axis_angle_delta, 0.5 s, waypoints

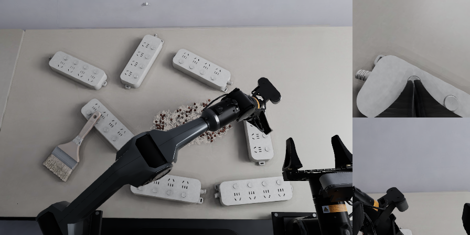R 188 -285 250, 100 8 -1, 8 -99 -9, 100. L 351 -226 43, 31 -48 -82, -84 -55 0, 0. Camera 3 2 875, 36 3 -93, 1 -100 -3

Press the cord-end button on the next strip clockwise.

right position: 0.0 0.0 0.0
left position: -17.0 5.4 5.0; rotation: 0.77 0.39 -0.50 24.5
